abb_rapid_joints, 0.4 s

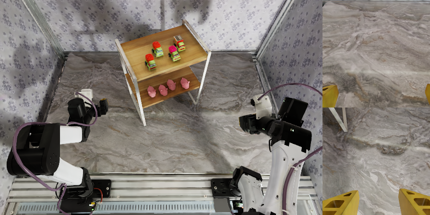R joints -26 47 49 -58 -25 -32, 219 -333 194, 65 14 -75, 22 -98 0, 40. L joints 1 88 22 40 2 -1, 380 321 69, 89 3 -45, 4 -100 2, 93. Camera -112 -4 852, 50 0 -86, -1 -100 -1
T_ROB_R: MoveAbsJ [-25.9,46.7,49.4,-57.5,-25.0,-31.5], vmax, fine, tool0;
T_ROB_R: g_MoveTo 39.7;
T_ROB_L: MoveAbsJ [1.5,88.3,21.7,40.1,1.6,-0.5], vmax, fine, tool0;
T_ROB_L: g_MoveTo 92.9;

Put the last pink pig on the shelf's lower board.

T_ROB_R: MoveAbsJ [-26.2,46.4,49.2,-58.0,-25.4,-32.0], vmax, fine, tool0;
T_ROB_R: g_MoveTo 40.4;
T_ROB_L: g_MoveTo 93.0;
